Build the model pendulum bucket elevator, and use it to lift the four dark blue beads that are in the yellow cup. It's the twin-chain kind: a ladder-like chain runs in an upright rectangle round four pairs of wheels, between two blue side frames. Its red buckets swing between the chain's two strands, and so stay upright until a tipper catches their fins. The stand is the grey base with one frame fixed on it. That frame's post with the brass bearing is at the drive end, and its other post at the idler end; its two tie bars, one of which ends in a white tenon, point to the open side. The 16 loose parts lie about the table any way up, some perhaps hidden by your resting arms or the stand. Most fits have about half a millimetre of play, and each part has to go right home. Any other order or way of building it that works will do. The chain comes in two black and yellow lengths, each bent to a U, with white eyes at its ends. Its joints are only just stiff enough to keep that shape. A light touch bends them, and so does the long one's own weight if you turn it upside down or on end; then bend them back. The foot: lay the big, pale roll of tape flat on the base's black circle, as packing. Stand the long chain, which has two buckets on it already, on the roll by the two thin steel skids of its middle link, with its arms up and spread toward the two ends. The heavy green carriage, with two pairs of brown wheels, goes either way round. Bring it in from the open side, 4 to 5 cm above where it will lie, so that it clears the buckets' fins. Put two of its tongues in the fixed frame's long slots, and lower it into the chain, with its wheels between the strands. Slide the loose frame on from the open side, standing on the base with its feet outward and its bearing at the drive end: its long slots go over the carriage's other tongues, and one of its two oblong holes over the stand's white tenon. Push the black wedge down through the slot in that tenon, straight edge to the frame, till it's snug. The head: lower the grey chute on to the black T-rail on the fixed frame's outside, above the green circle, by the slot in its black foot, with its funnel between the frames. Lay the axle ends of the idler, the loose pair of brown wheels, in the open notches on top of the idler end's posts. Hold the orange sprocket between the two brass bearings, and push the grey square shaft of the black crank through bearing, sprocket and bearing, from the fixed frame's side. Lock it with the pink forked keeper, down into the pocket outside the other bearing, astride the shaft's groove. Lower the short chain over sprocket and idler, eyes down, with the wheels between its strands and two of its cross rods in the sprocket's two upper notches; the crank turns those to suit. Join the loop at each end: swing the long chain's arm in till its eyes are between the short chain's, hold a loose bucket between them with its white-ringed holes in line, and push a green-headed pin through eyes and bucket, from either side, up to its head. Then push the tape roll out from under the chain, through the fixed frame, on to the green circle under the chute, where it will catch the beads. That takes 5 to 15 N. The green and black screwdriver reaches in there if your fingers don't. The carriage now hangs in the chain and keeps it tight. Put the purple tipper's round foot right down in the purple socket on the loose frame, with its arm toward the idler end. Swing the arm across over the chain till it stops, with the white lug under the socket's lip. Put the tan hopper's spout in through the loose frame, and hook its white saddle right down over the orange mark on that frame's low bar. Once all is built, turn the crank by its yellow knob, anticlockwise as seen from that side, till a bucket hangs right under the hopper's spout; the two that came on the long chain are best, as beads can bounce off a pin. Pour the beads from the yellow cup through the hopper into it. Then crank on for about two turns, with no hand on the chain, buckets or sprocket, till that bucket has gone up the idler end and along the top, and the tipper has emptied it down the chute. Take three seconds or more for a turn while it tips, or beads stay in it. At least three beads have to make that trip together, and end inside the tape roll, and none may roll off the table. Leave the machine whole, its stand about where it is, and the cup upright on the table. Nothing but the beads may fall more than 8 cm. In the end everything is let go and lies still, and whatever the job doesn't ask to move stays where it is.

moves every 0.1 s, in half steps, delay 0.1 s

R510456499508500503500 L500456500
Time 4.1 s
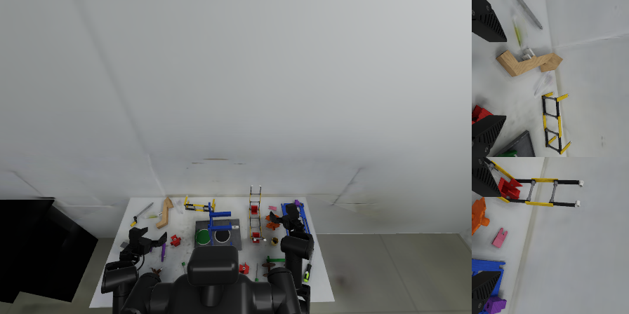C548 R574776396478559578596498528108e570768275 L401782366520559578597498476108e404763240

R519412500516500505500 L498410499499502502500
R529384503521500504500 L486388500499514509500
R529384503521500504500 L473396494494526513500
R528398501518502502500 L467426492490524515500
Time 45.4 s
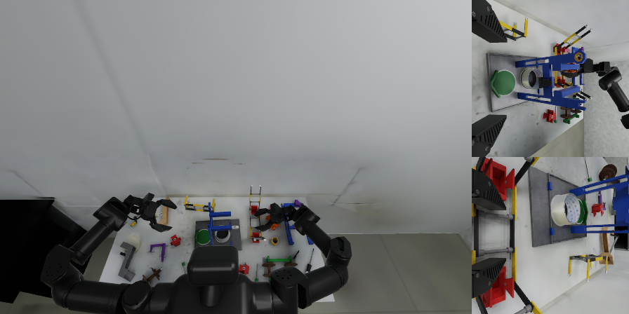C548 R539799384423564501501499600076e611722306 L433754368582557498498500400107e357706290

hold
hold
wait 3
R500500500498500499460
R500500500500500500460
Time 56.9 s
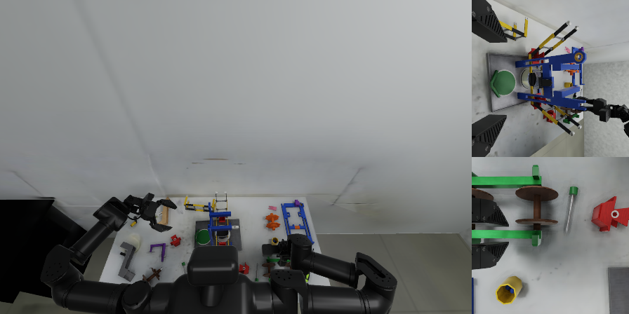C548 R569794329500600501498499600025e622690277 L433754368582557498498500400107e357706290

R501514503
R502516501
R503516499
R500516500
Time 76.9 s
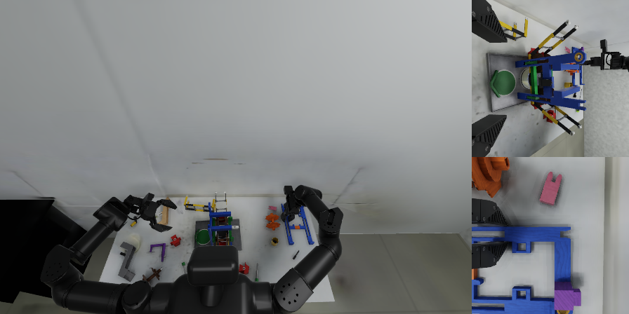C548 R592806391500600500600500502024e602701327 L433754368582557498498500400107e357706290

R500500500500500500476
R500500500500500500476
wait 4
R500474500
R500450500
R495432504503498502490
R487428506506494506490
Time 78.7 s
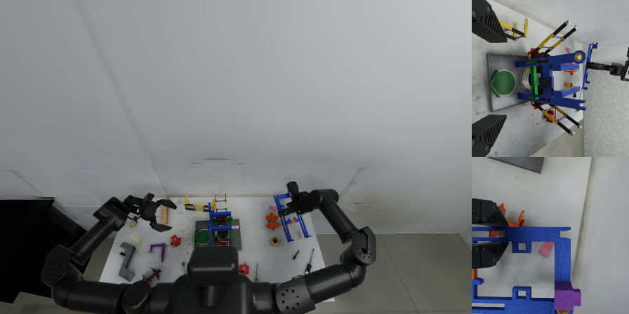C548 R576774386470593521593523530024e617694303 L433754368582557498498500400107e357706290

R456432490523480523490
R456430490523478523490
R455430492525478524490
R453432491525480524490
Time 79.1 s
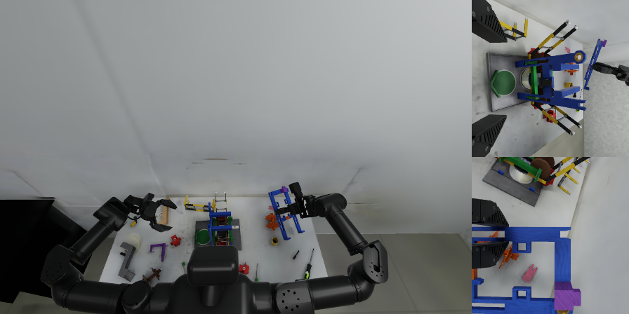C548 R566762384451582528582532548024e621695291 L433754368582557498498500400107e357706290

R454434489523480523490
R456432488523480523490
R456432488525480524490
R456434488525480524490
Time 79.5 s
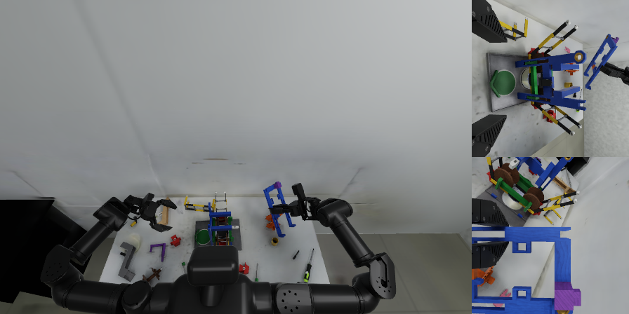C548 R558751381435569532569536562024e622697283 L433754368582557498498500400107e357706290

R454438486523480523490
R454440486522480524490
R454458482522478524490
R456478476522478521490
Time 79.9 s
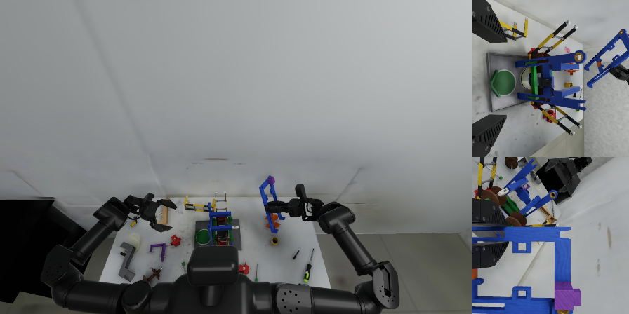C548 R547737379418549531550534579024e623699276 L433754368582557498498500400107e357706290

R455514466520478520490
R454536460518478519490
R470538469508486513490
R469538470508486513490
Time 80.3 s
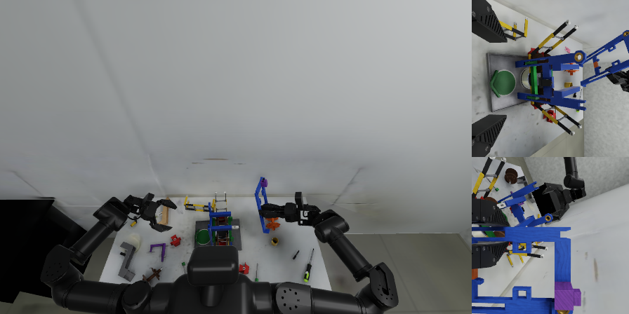C548 R539739373409533524533528590024e623700274 L433754368582557498498500400107e357706290

R463540469516482515490
R468546469511486512490
R469548470511486512490
R464546467516482515490
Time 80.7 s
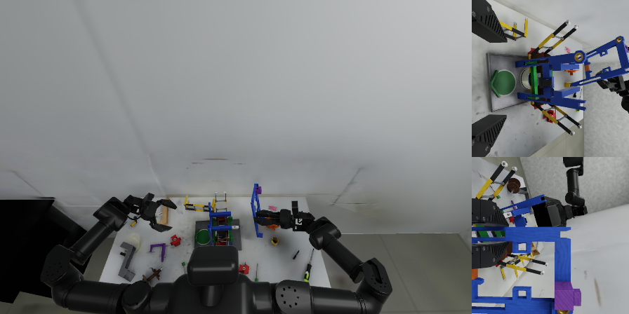C548 R532746367404522516521520596024e622702278 L433754368582557498498500400107e357706290

R470548469510484514490
R469548470508486513490
R467544471513484513490
R468546469511484512490
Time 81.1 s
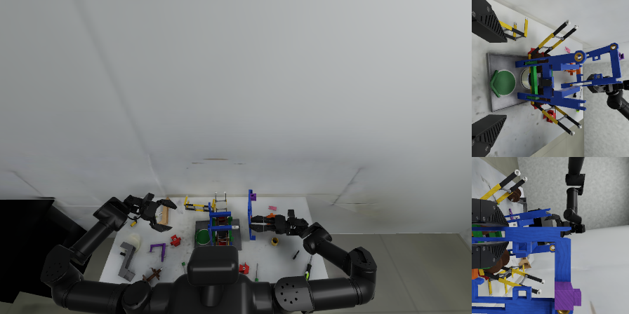C548 R526754361401511507508512599024e621704289 L433754368582557498498500400107e357706290

R483530482506492506490
R487524487504494505490
R486518488507492507490
R483520486506492506490
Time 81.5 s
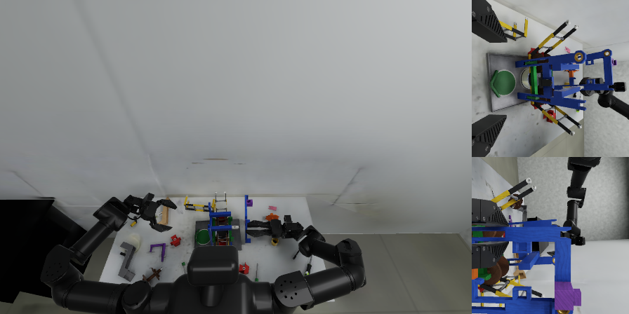C548 R522759357400505500501506600024e618707299 L433754368582557498498500400107e357706290

R488518490504494505490
R490514493505496503490
R492512495503496502490e492518509
R492508495502496504490
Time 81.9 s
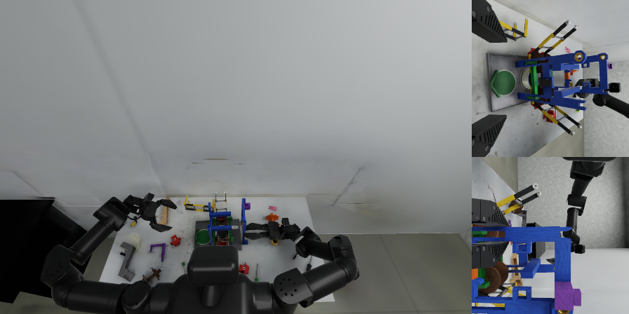C548 R519763355400502496496503600024e615711305 L433754368582557498498500400107e357706290

R492506495504496505490
R491508496505496503490
R494504498
hold
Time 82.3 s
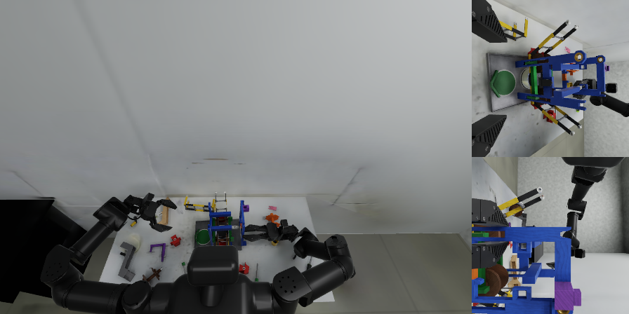C548 R518765353400500493493501600024e613713307 L433754368582557498498500400107e357706290

R499496504
R499494504
R499494504
R501496503
R499496502
hold
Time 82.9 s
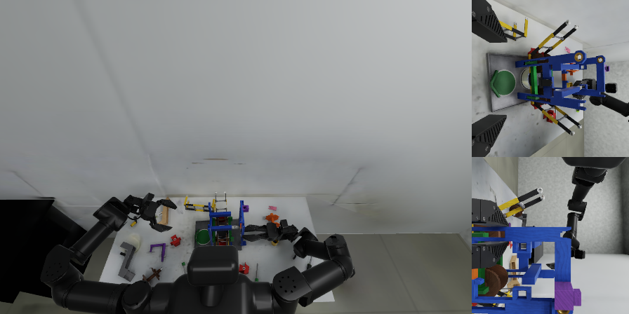C548 R518765353400500493493500600024e613714307 L433754368582557498498500400107e357706290

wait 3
R496502499
R489504498
R488506497
R486506496
R485504497
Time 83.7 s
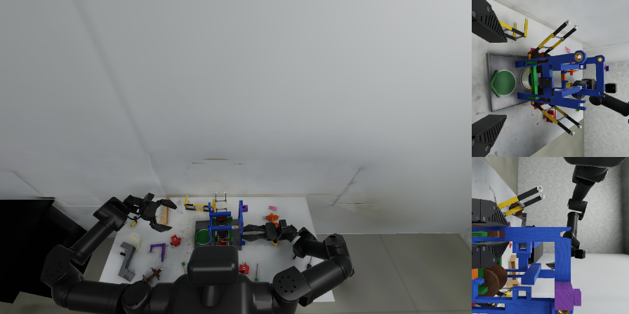C548 R516765353400500493493500600024e613714308 L433754368582557498498500400107e357706290

R488504497500498500490
R486502496
R485502497
R487502498
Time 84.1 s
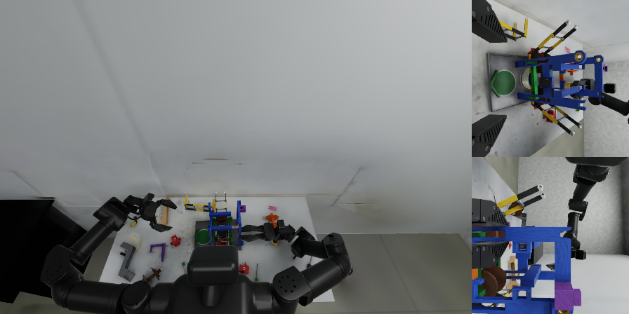C548 R514766353400500493493500600024e612715309 L433754368582557498498500400107e357706290

R485500497
R485500497
R487500498
R487500498
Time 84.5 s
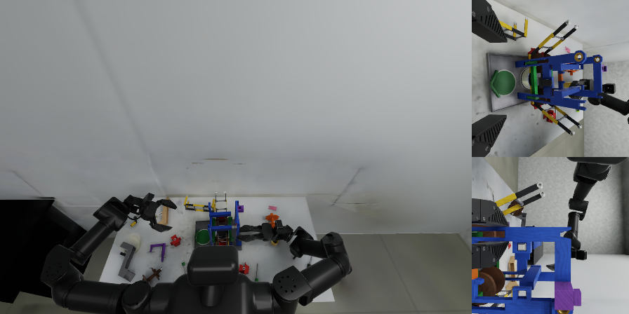C548 R511766353400500493493500600024e611715310 L433754368582557498498500400107e357706290

R485500497
R485500497
R485500497
R485500497501498503490
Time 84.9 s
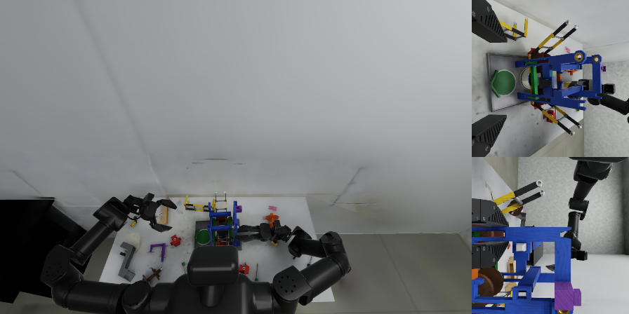C548 R509766353400500493493500600024e611715310 L433754368582557498498500400107e357706290

R485500497
R487500498
R485500497
R485500497
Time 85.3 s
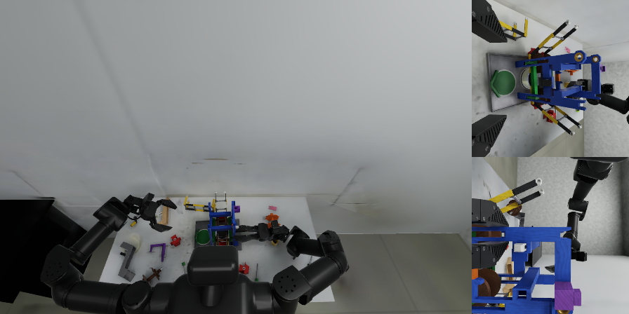C548 R506766353400499492492499600024e610716312 L433754368582557498498500400107e357706290

R491500496
R495500497
R497500498
R497500498
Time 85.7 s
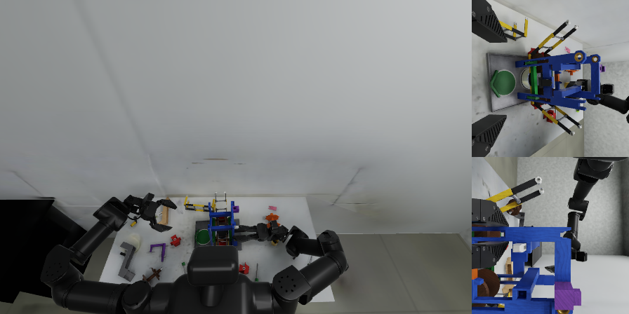C548 R505766353400499492492499600024e609716312 L433754368582557498498500400107e357706290

R497500498
R497500498
R497500498
R497500498
R498500499
R500500500
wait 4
R500500500500500500514
R500500500500500500511
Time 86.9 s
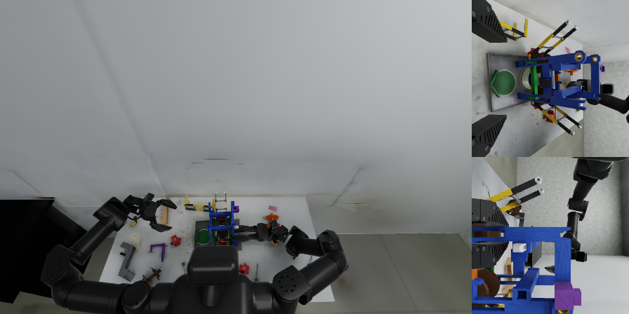C548 R505766353400499492492499600024e609716312 L433754368582557498498500400107e357706290

R500500500500500500510
hold
hold
hold
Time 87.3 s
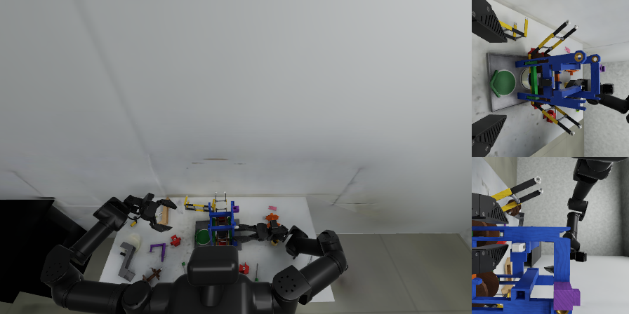C548 R505765353400499492492499600034e609716312 L433754368582557498498500400107e357706290

hold
R526502500
R551502502
R566510505503500492500
R569514500506498487500
R570516496512494479500
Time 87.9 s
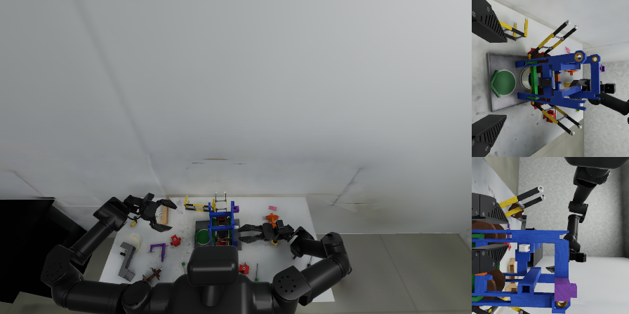C548 R514766352400501491491498600034e612714309 L433754368582557498498500400107e357706290

R569522493515490469500
R567520493518488466500
R564518494516490468500
R560516492516490468500
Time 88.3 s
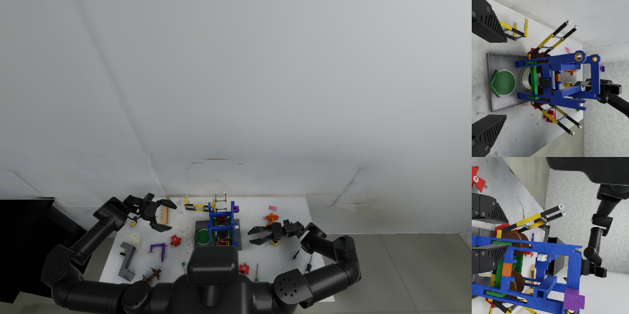C548 R528771349404523484482492598034e616708302 L433754368582557498498500400107e357706290

R560516492516488468500
R559512494518488469500
R559514494518488469500
R560514492518488469500
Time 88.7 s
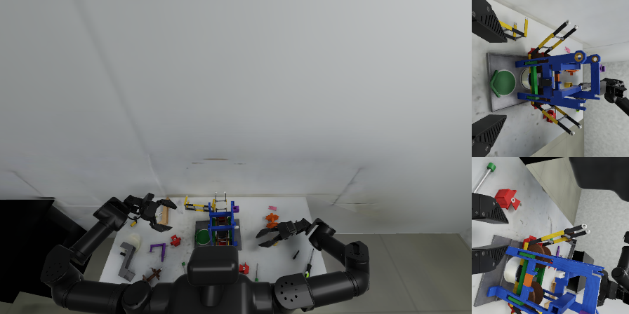C548 R540776346414547479470487594034e620704294 L433754368582557498498500400107e357706290

R560514492518488469500
R559514494518490469500
R558516492516490468500
R559514491515488469500
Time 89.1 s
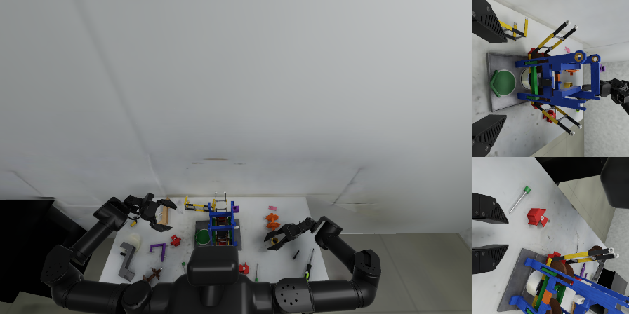C548 R553780343429568479458485590034e622702285 L433754368582557498498500400107e357706290

R559514491517488470500
R560516492518488469500
R560516492516488468500
R559514491516488468500
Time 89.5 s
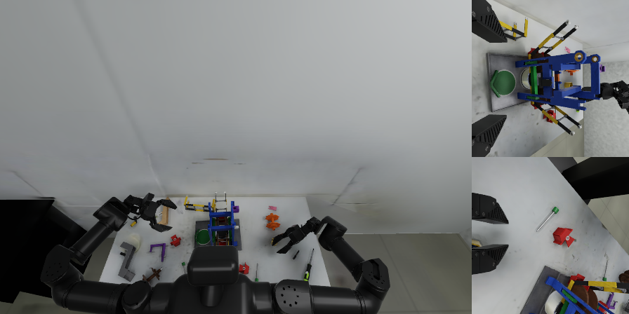C548 R565785340449584481447486583034e622701278 L433754368582557498498500400107e357706290

R560516489516488468500
R560516489518488469500e500488467
R559516491517488470500e499486466
R555516486514488471500
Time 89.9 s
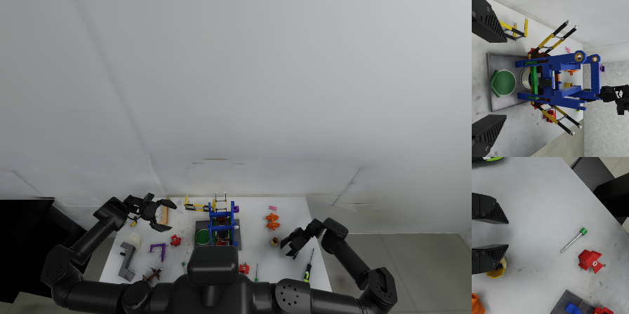C548 R578788338471595488436490577034e622701270 L433754368582557498498500400107e357706290

R545514486511490476500
R534510491509494479500
R521506497505498489500
R517504497505496492500
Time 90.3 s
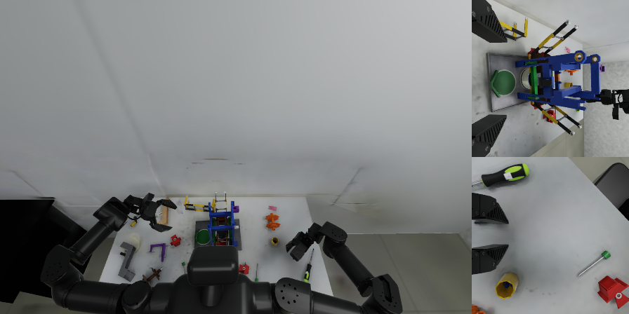C548 R586791336487599494431495572034e622700265 L433754368582557498498500400107e357706290

R521506497505496489500
R518504495504496491500
R517504497505496492500
R517504497505498492500
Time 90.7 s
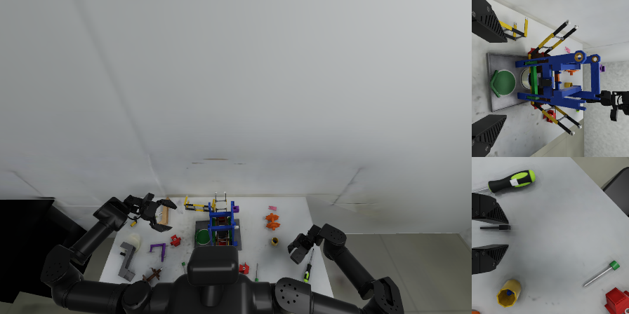C548 R590792335494600497428498570034e622699263 L433754368582557498498500400107e357706290

R514504497503498492500
R514504497503498492500
R511504498503498495500
R506502499
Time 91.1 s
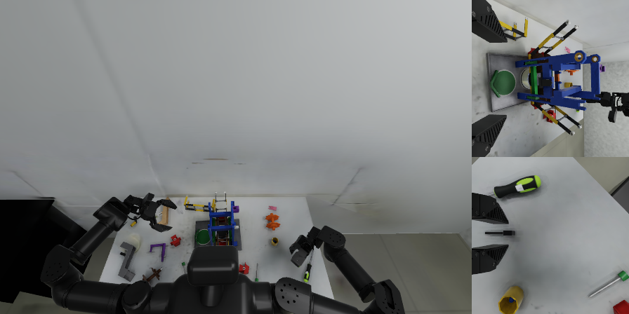C548 R593793335499600500427500568034e621699261 L433754368582557498498500400107e357706290

hold
hold
hold
R502516501500500500486
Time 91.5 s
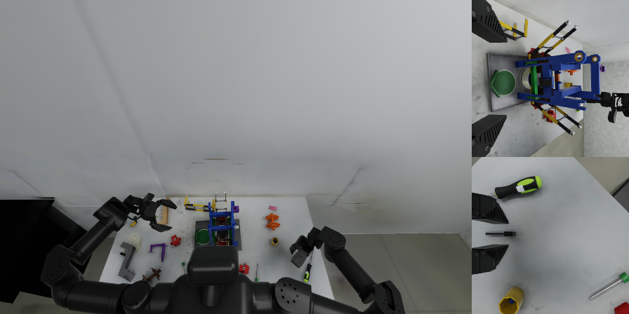C548 R593793335500600500427500568034e621699260 L433754368582557498498500400107e357706290

R502530501500500500486
R501524498498500499489
R501522498
R502524501
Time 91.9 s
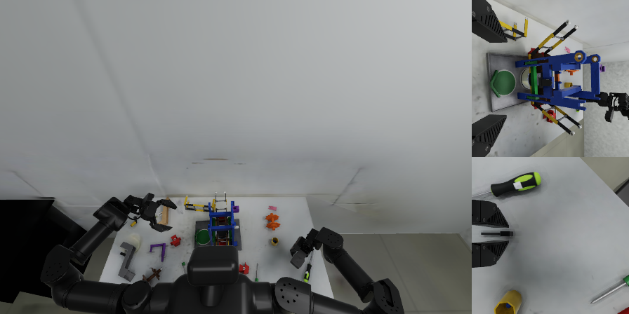C548 R593797335500600500427500568021e622700262 L433754368582557498498500400107e357706290

R501524498
R501514498
R503510499
R503512502
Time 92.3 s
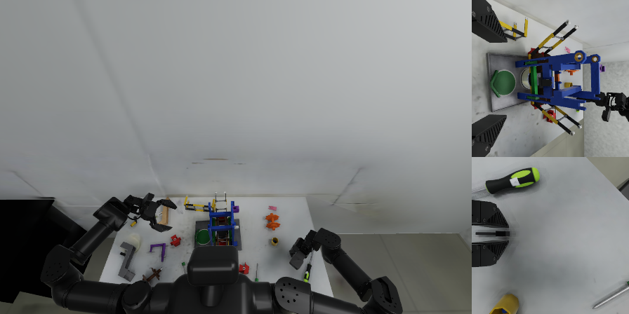C548 R593801334500600500426500568021e622700263 L433754368582557498498500400107e357706290

R502516501
R502516501
R503516499
R503510499
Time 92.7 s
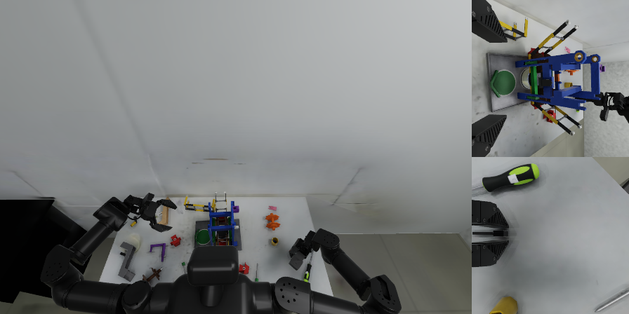C548 R593804335500600500426500568021e622700265 L433754368582557498498500400107e357706290

R503504499
hold
hold
R501502503500502500479
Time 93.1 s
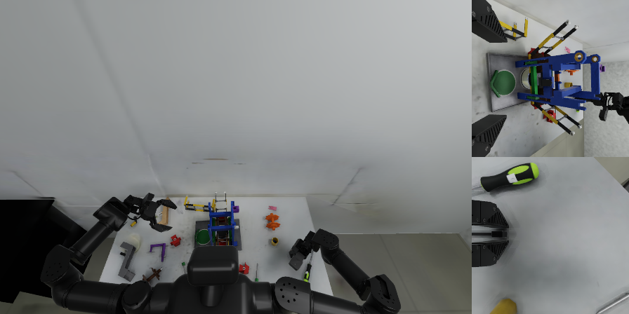C548 R593804334500600500427500568021e622700265 L433754368582557498498500400107e357706290

R501500503500502500479
R500500500500500500486
R500500500500500500491
R500500500500500500491
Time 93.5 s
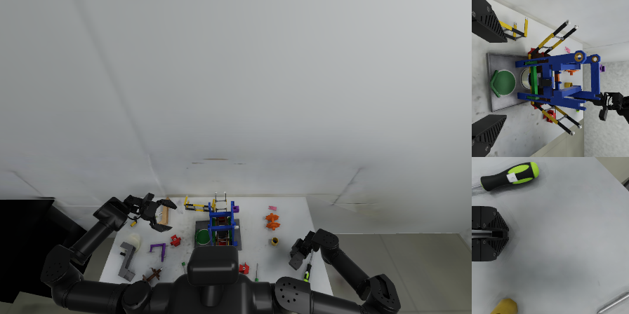C548 R593804335500600500427500568010e622700265 L433754368582557498498500400107e357706290

R500500500500500500490
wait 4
R500476500
R500452500
R493436507501502503490
R486434510501502506490
R466438516496506517490
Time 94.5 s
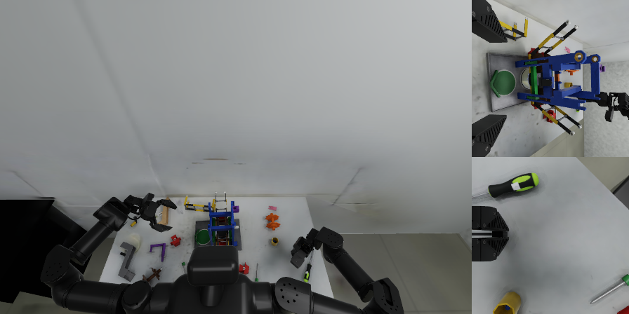C548 R593796334498600498428500569010e622699263 L433754368582557498498500400107e357706290

R446440520491510528490
R441448524489510531490
R441452524489510531490
R441456521489512531490
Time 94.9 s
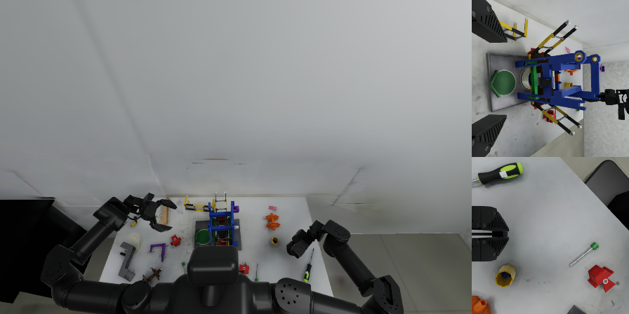C548 R581784337478597492434491574010e622699265 L433754368582557498498500400107e357706290

R441456521489512531490
R442456519488512533490
R442456519488512533490
R442458519487512530490
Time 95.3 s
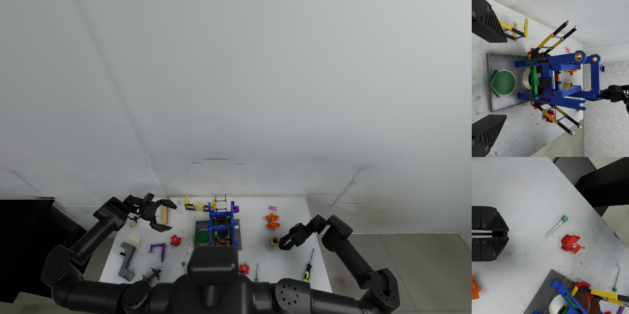C548 R569775341455588487444483581010e623700271 L433754368582557498498500400107e357706290

R440458518487510530490
R439456517488510533490
R439458517488512533490
R439458517486512532490
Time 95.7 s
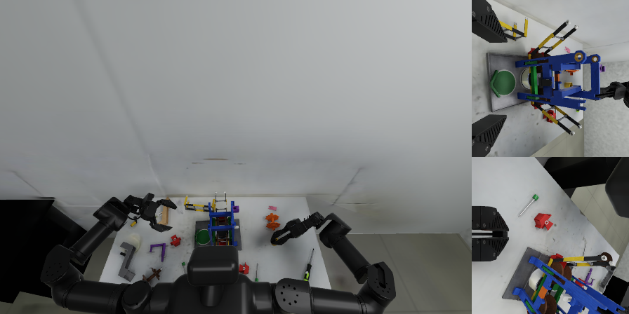C548 R556766344434574484455479587010e623700275 L433754368582557498498500400107e357706290

R440460515486512532490
R440460515486512532490
R440460515486510532490
R438458514486510532490
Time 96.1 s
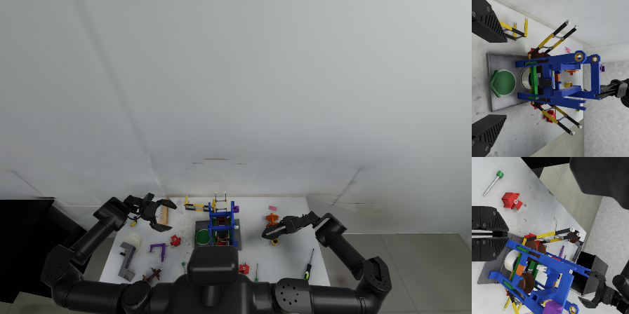C548 R545758348419557485467478592010e622700279 L433754368582557498498500400107e357706290

R438458514486510532490
R439460513484510532490
R439462513484510532490
R441468514482508531490
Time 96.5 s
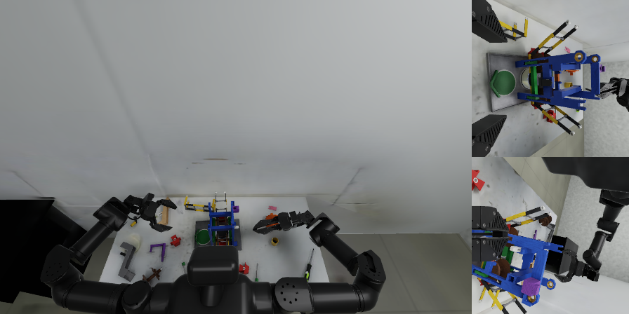C548 R531747352406532488482482597010e622701285 L433754368582557498498500400107e357706290

R442470515480506530490
R447476518480506527490
R457482515481506521490
R465488510485504516490
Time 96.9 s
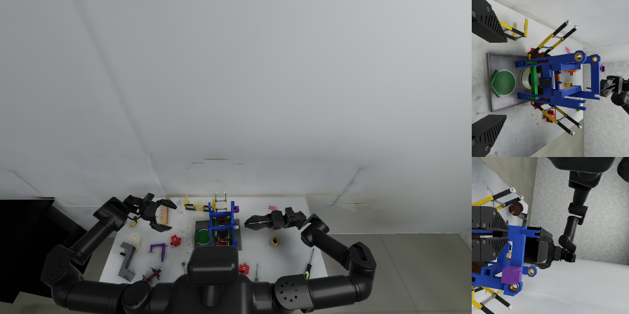C548 R521741356401511491490492599010e620703292 L433754368582557498498500400107e357706290

R479492503493500510490
R481498500497500505490
R479500503497502505490
R477500499497500505490
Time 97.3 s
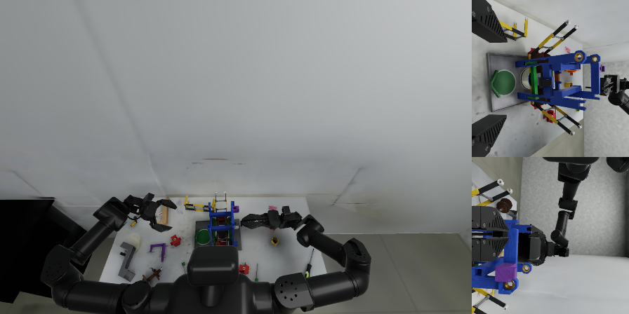C548 R516739358400504493493497600010e619704295 L433754368582557498498500400107e357706290

R479500498495498504490
R484498499
R484500499498500503490
R482500498
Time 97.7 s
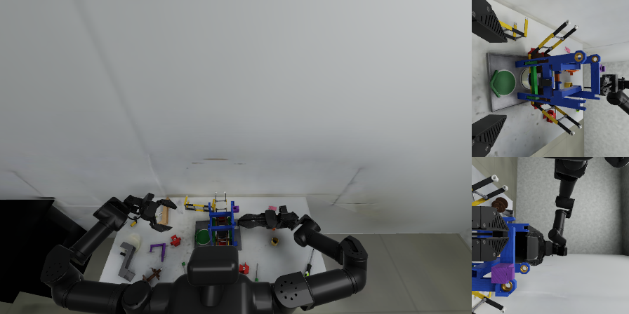C548 R513739358400502493493499600010e618704298 L433754368582557498498500400107e357706290

R484500499498500503490
R489498498
R495500497
hold
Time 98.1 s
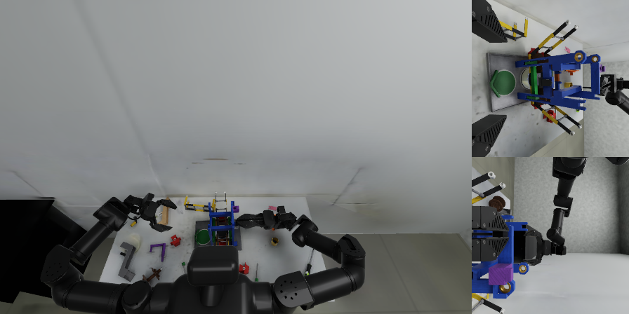C548 R510740359400500493493500600010e618705300 L433754368582557498498500400107e357706290

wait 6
R498506499499500504490
R498510499498500506490
R499516502497500505490
R501514503
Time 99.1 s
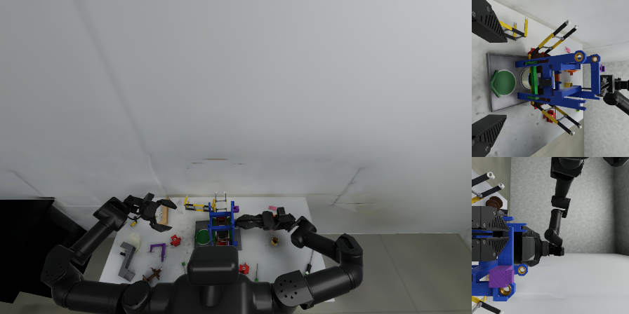C548 R510740358400497493493500600010e617706301 L433754368582557498498500400107e357706290

R500516500
R502514501
R500516500
R500518500501500496490
